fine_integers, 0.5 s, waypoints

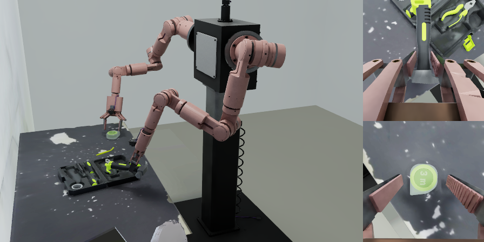R 449 -434 40, 20 29 -93, 83 -56 1, 81. L 475 157 104, 29 -27 -92, -57 -82 6, 30. Base. Camera 813 1628 850, -33 -88 -34, -94 35 0
44913,-43448,4028,-25900,-13811,-4842,8078,47504,15703,10386,27911,-8556,5471,2988,0,0,0

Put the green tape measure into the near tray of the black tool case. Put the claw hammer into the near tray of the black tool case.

44572,-43456,2674,-25950,-13692,-4776,3087,47498,15713,10384,27907,-8576,5454,0,0,0,0
